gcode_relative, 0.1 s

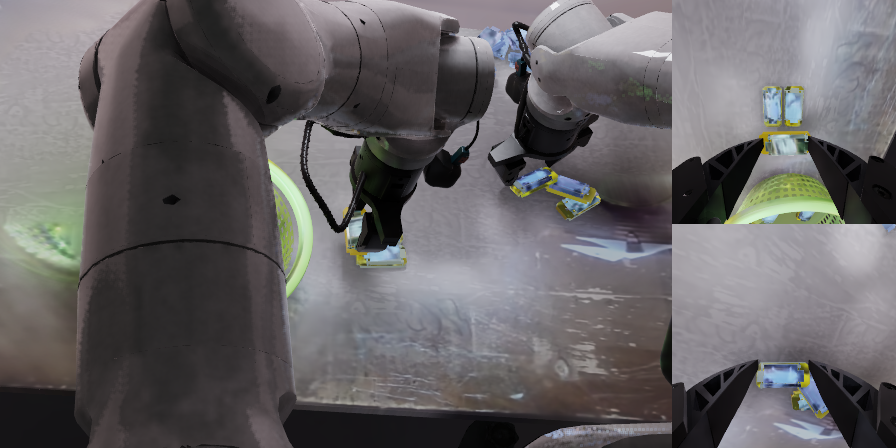R 533 -209 24, 7 -15 -99, 39 -91 16, 60. L 434 34 57, -4 8 -100, -100 -3 4, 61. Camera -4 197 853, 48 -14 -87, -6 -99 13

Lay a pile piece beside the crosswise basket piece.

T1 G91 G1 X0.2 Y0.6 Z0.0 A0.0 B0.0 C0.0 S42.3
T2 G91 G1 X0.1 Y0.5 Z0.5 A0.0 B0.0 C0.0 S41.8
